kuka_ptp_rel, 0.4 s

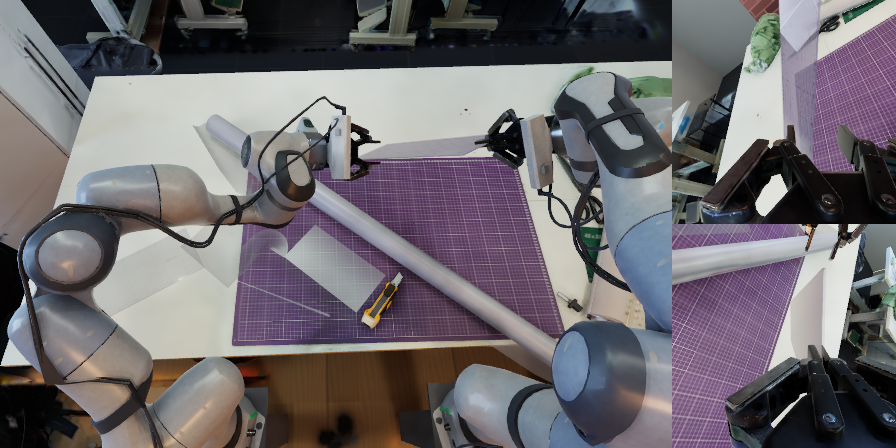R joints -23 -12 6 -129 55 122 12, 557 -318 359, 43 58 -69, 67 30 68, 4. L joints 46 52 -81 -125 -19 179 -59, 601 -85 275, 31 -84 -44, -81 2 -59, 48. Camera 8 32 1056, 45 -1 -89, -3 -100 0

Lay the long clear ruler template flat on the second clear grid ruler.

R: PTP_REL {A1 -0.24, A2 -0.86, A3 -0.54, A4 2.36, A5 -2.41, A6 -1.39, A7 8.47}
R: GRIP(0.1)
L: PTP_REL {A1 -2.78, A2 6.09, A3 -0.16, A4 1.67, A5 0.39, A6 1.07, A7 2.03}
L: GRIP(47.9)
